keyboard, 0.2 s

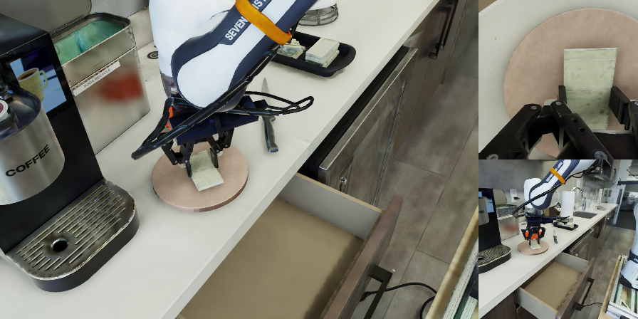R -96 559 583, 0 100 -2, -92 0 -40, 49. Camera 790, -3 68 73, 100 5 0

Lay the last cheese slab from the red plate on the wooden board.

> x40
